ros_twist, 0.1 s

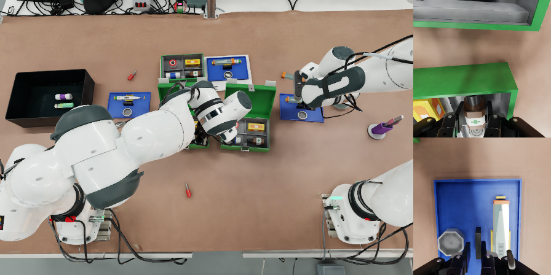R 420 -406 40, 0 0 -100, 100 -9 0, 18. L 272 85 25, -5 50 -86, -100 2 7, 33. Camera -99 25 1034, 35 1 -94, 0 -100 -1

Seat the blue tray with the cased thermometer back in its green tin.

right_twist: {linear: {x: 0.000, y: 0.002, z: -0.030}, angular: {x: 0.00, y: 0.00, z: 0.00}}
right_gripper: {position: 0.019}
left_twist: {linear: {x: 0.000, y: 0.000, z: 0.000}, angular: {x: 0.00, y: 0.00, z: 0.00}}
left_gripper: {position: 0.034}
